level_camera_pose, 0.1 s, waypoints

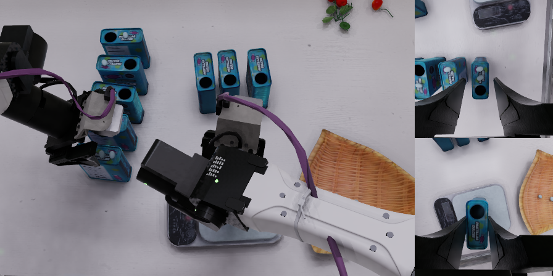R 12 723 242, 17 75 63, 97 -3 -22, 35. L -210 723 293, 63 77 -8, -12 -1 -99, 53. Camera 855, -4 92 39, 100 4 0
R503681311517575563597497478035 L447681323563577492488499401053

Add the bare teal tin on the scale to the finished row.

R503670311516576563597499477027 L447681323563577492488499401052
